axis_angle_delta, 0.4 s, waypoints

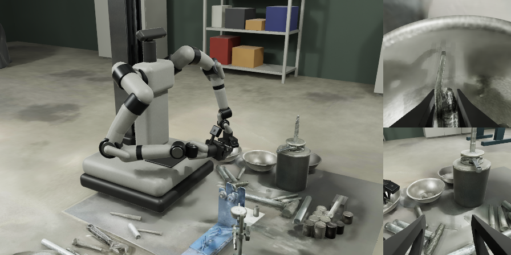R 389 73 275, 32 93 -15, 94 -33 -6, 49. L 198 487 47, 2 -1 -100, -64 -77 -1, 22. Base. Camera 1064 -1358 947, -48 81 -34, 86 52 0

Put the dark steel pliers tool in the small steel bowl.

right position: 0.0 0.0 0.0; rotation: -0.08 -0.99 0.13 0.1; gripper: 5.1
left position: 0.0 0.1 0.0; gripper: 4.5
base: 0.0 0.0 0.0
